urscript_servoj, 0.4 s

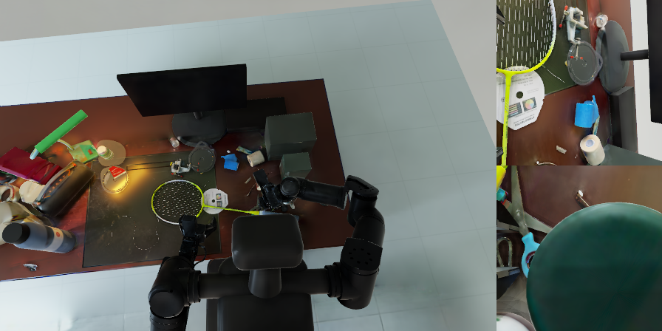R joints -48 -30 87 -91 -120 41 -62, 309 -56 16, 4 4 -100, 37 -93 -3, 37. L joints 58 10 3 -144 7 30 -3, 254 221 131, 81 -13 -57, -15 -99 2, 107. Camera 28 37 1344, 33 -1 -94, -4 -100 0
servoj([-0.8348, -0.5220, 1.5223, -1.5893, -2.0891, 0.7225, -1.0831]) # right
rq_move(167) # right
servoj([1.0071, 0.1759, 0.0532, -2.5119, 0.1273, 0.5220, -0.0513]) # left
rq_move(0) # left

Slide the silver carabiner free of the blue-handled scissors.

servoj([-0.8330, -0.5244, 1.5267, -1.5816, -2.0844, 0.7243, -1.0870]) # right
rq_move(232) # right
